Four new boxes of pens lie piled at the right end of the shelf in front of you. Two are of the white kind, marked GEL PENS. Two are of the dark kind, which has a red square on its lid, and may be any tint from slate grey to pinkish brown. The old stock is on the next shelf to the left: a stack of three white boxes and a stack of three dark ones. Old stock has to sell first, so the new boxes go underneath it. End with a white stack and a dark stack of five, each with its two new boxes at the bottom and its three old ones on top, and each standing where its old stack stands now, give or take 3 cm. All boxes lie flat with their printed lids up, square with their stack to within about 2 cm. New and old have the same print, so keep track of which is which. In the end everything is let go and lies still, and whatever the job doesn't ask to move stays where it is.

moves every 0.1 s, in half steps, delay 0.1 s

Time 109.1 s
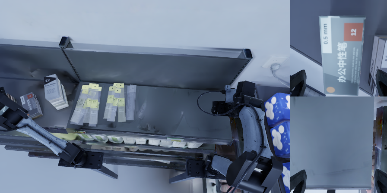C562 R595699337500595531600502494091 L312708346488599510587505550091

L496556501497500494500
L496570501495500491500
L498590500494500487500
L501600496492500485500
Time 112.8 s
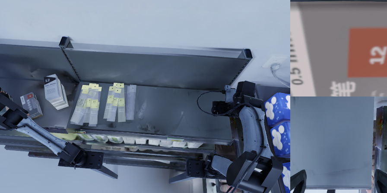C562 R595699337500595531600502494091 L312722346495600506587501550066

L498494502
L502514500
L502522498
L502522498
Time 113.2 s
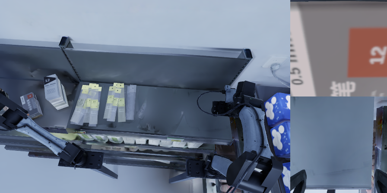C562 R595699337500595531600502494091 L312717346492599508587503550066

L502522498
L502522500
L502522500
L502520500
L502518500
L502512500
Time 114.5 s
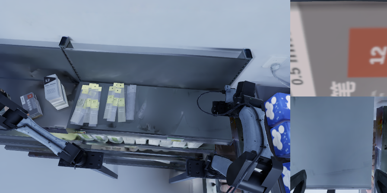C562 R595699337500595531600502494091 L313720345495600506587501550066

L567414513498500498490
L578404517500500498490
L587406516
L589418510
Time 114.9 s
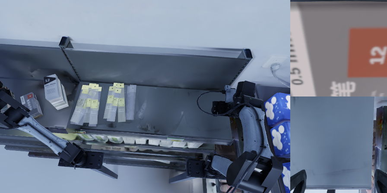C562 R595699337500595531600502494091 L321714348498600504588500548066

L590436508
L583448512503496505490
L569472516505496507490
L556490516505496507490
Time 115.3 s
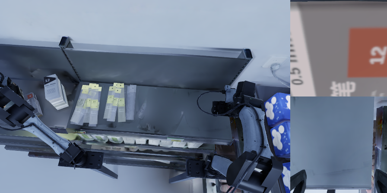C562 R595699337500595531600502494091 L337708349501600502588498547066

L531516510505494507490
L511530508505494507490
L497524506507494509490
L493516507507496509490
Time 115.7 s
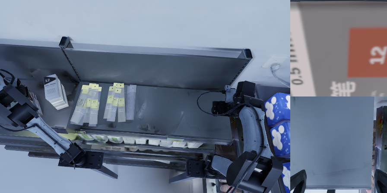C562 R595699337500595531600502494091 L342714350502600502588498548066

L491508507507496509490
L493506505507498509490
L498504502505498507490
L498502500503498505490
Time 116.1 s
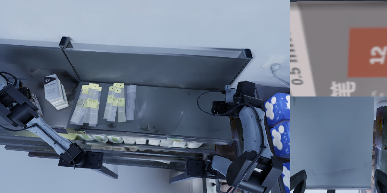C562 R595699337500595531600502494091 L341719351500600503587499549066

L498496502503498505490
L500500498
L502502498
hold
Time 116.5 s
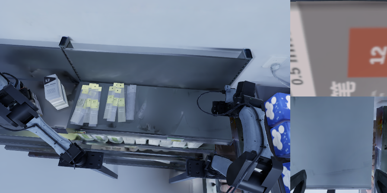C562 R595699337500595531600502494091 L341721351499600504587499549066

hold
hold
hold
L500496498
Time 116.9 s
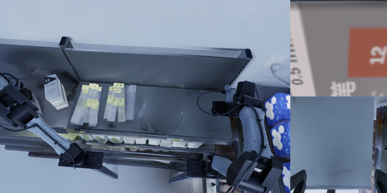C562 R595699337500595531600502494091 L341721351499600504587499549066

L502496498
L500492498500498502527
L500488498500498500527
L500488498500500500522
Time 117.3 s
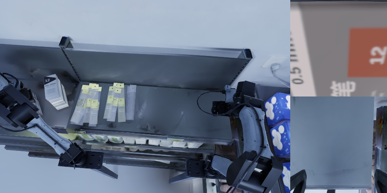C562 R595699337500595531600502494091 L341721351498600505587500549080

L502492498
L504494499
L504494499
L502494498
L503496496
L502496498
L502496500
L502496500
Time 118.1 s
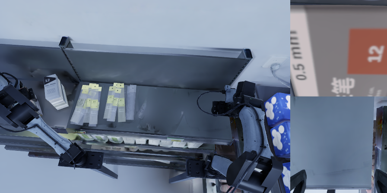C562 R595699337500595531600502494091 L341720351497600505587500550091

L500496500
hold
hold
L505480497
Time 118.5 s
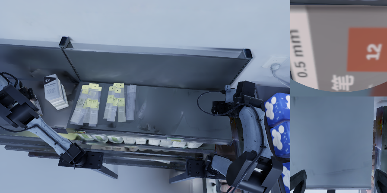C562 R595699337500595531600502494091 L341719351497600505587500550091

L507462495
L507426495
L505400497
L507384495
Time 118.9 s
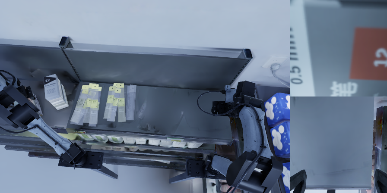C562 R595699337500595531600502494091 L341712351496600506587500550091

L512380489
L528400486497506494500
L541422483495512491500
L549464483493518489500
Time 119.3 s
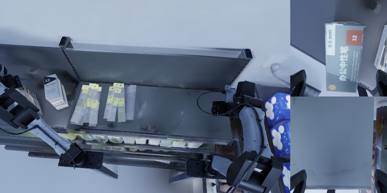C562 R595699337500595531600502494091 L339690352490599511587503549091

L548478491499524492500
L540484500505526495500
L536488503508528497500
L531494506508528497500
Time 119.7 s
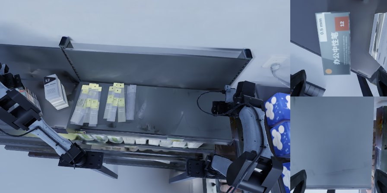C562 R595699337500595531600502494091 L345684350493599511592502540091

L529502508508528497500
L524504513510528499500
L522504513512528500500
L522502515514528500500
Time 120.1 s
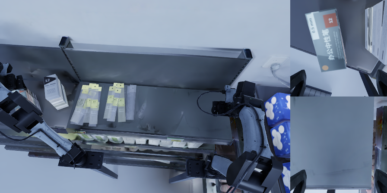C562 R595699337500595531600502494091 L350681349495599515596501529091

L522500515514528500500
L522500515514528500500
L522502515514528500500
L522502513514530498500
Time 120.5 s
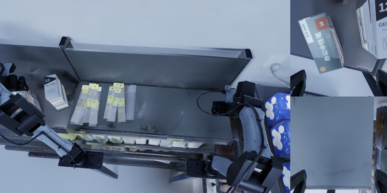C562 R595699337500595531600502494091 L353679349496598521599501517091

L524502513514530498500
L522502513514526498500
L522504513512522498500
L520504513513520496500
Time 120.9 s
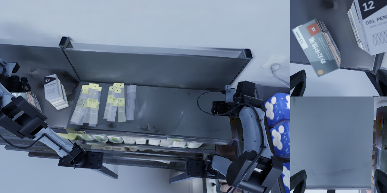C562 R595699337500595531600502494091 L357677350498596527600501503091

L514508514511516495500
L514510512509514495500
L514510512507512495500
L517508510507512495500
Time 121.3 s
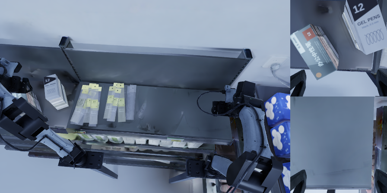C562 R595699337500595531600502494091 L359676350500595530600501497091

L513508510506508497500
L509510509505506495500
L505512509505504495500
L503514510503502494500
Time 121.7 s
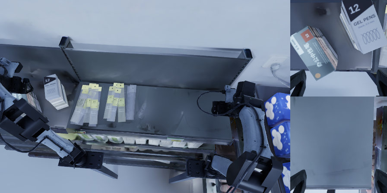C562 R595699337500595531600502494091 L360676350501595531600501494091

L503514510
L503514510
L501514508
L499514506
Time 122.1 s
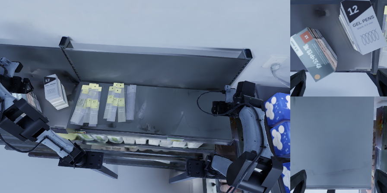C562 R595699337500595531600502494091 L361676351502595532600500494091

L499512506
L497508504
L498508502
L498508502
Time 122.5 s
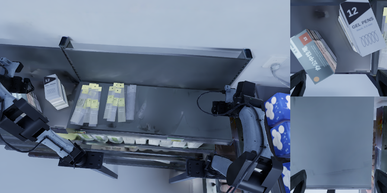C562 R595699337500595531600502494091 L361676351503594533600500493091

L498508500
L498506500
hold
hold
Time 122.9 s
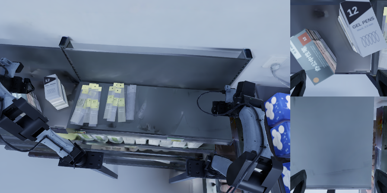C562 R595699337500595531600502494091 L361677352503594533600499493091

hold
hold
hold
hold
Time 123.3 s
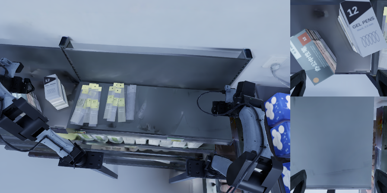C562 R595699337500595531600502494091 L361677352503594533600499493091

hold
hold
hold
hold
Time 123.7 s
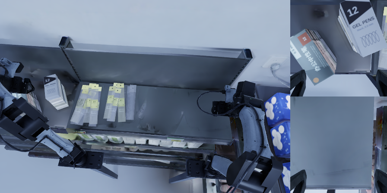C562 R595699337500595531600502494091 L361677352503594533600499493091

hold
hold
hold
hold
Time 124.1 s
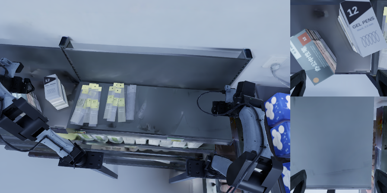C562 R595699337500595531600502494091 L361677352503594533600499493091

done
